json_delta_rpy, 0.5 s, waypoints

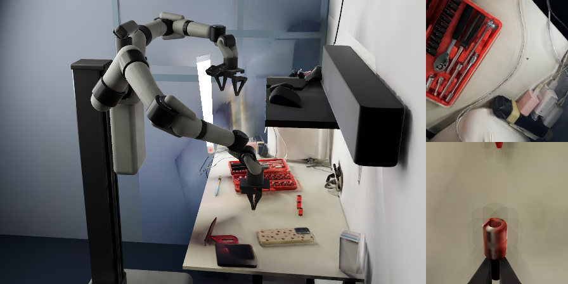R 469 -207 27, -2 0 -100, 100 3 -2, 5. L 355 175 339, -3 1 -100, -70 71 2, 89. Camera 489 -1752 825, -10 93 -34, 99 10 0

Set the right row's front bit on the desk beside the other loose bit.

{"right": {"position": {"x": 4.6, "y": 1.2, "z": -9.4}, "rotation": {"roll": 0.0, "pitch": -0.7, "yaw": 0.1}, "grip": 0.00}, "left": {"position": {"x": -0.1, "y": 0.1, "z": -0.1}}}
